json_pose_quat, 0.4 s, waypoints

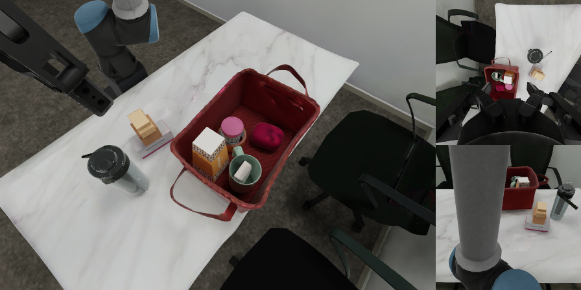R 560 -216 442, 17 18 -97, -97 -16 -20, 85. Camera 770 -222 603, -31 33 -89, 74 67 -1
{"arm": {"position": [0.560, -0.216, 0.442], "rotation": [0.126, -0.760, 0.637, -0.009], "gripper": 0.085}}

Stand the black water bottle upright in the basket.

{"arm": {"position": [0.499, -0.266, 0.265], "rotation": [0.022, -0.917, 0.398, -0.011]}}
